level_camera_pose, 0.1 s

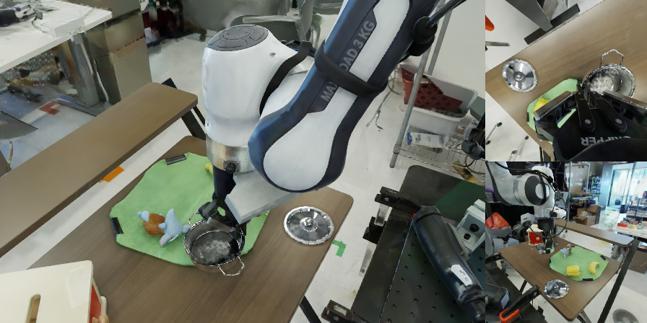R -8 530 452, 0 100 2, -84 1 -55, 10. Camera 620, 0 64 77, 100 0 0
R498632363500600502416501445010

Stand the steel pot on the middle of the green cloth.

R499631382500600500421500439000
